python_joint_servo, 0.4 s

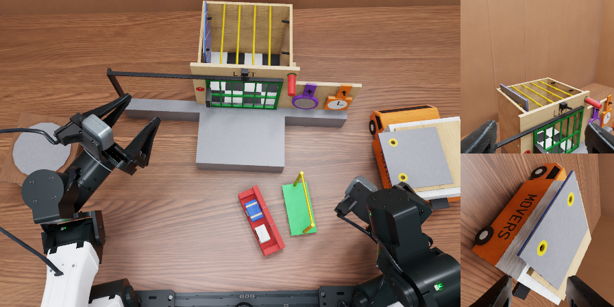R joints 21 31 35 -56 35 -51, 192 -282 177, 68 -37 -64, 54 -34 77, 40. L joints 10 57 24 45 50 -9, 311 177 306, 76 -64 14, -65 -76 1, 60. Camera 32 31 893, 33 0 -94, -2 -100 0
right.servo_j([0.372, 0.543, 0.603, -0.970, 0.612, -0.882])
right.gripper.move(0.040)
left.servo_j([0.180, 1.000, 0.414, 0.787, 0.873, -0.156])
left.gripper.move(0.060)

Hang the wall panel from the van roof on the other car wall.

right.servo_j([0.647, 0.212, 0.329, -0.852, 0.917, -0.933])
right.gripper.move(0.041)
